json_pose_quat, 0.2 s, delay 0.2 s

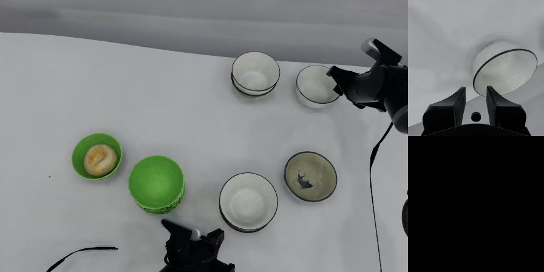R 608 -291 90, 47 2 -88, 41 88 24, 28. L 254 -30 51, 66 -49 -57, 28 86 -42, 0. Camera 163 -7 751, 40 4 -91, 11 -99 0
{"right": {"position": [0.608, -0.291, 0.090], "rotation": [0.235, 0.237, 0.940, 0.067], "gripper": 0.028}, "left": {"position": [0.254, -0.030, 0.051], "rotation": [0.386, 0.047, 0.885, -0.257], "gripper": 0.000}}

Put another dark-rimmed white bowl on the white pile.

{"right": {"position": [0.615, -0.290, 0.070], "rotation": [0.237, 0.234, 0.941, 0.059]}}
